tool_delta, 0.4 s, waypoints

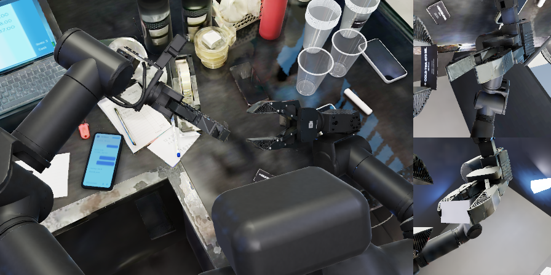R 95 762 433, -89 -38 -27, -1 59 -81, 56. L 33 768 427, 85 40 -35, 12 -78 -62, 54. Camera 981, 0 88 48, 100 0 0

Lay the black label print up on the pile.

R447483473499500500503 L497491518501486520494
